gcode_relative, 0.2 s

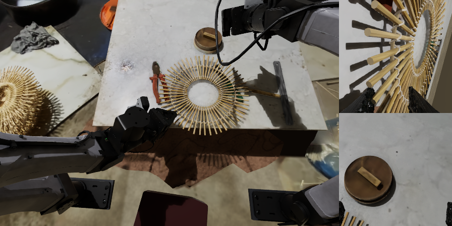R 520 -160 332, 76 9 -65, 19 -98 10, 94. L 241 35 195, 57 -62 -53, 35 -40 85, 33. Camera 59 16 703, 36 5 -93, 6 -100 -3

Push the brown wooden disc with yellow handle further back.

T1 G91 G1 X0.0 Y0.0 Z0.0 A0.0 B0.0 C0.0 S94.0
T2 G91 G1 X-11.3 Y13.0 Z7.5 A1.3 B1.0 C0.0 S32.8
